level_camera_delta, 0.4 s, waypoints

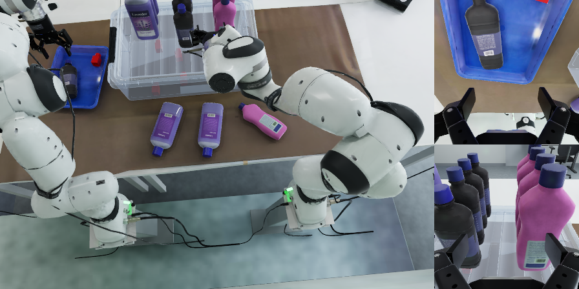R -32 771 727, -11 37 92, 99 1 11, 88. L -645 919 717, 5 94 -32, 99 -1 11, 87. Camera 1110, -1 94 35, 100 1 0

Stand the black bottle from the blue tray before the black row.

R680480481462500496500 L453617502482490499501
